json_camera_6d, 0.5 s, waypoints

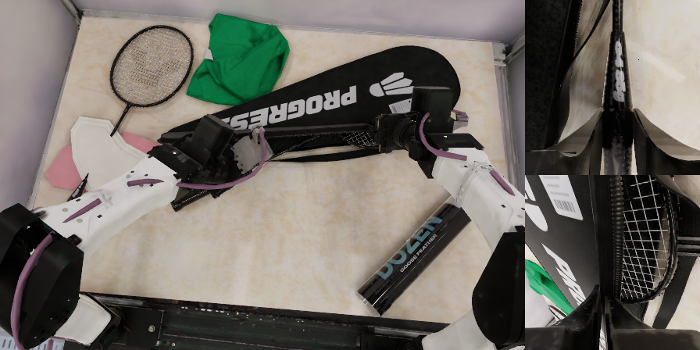R 253 -115 770, -2 -32 95, 5 95 32, 2. L -78 10 774, 41 4 91, 47 85 -25, 26. Camera 776, -1 -26 -97
{"right": {"position": [0.253, -0.115, 0.770], "rotation": [0.999, -0.050, 0.002, 0.047, 0.946, 0.321], "gripper": 0.002}, "left": {"position": [-0.078, 0.010, 0.774], "rotation": [0.784, -0.525, -0.330, 0.466, 0.850, -0.246], "gripper": 0.026}}

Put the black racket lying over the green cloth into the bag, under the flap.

{"right": {"position": [0.253, -0.115, 0.770], "rotation": [0.999, -0.050, 0.001, 0.047, 0.946, 0.321], "gripper": 0.000}, "left": {"position": [-0.026, -0.015, 0.779], "rotation": [0.758, -0.558, -0.338, 0.517, 0.830, -0.211], "gripper": 0.000}}
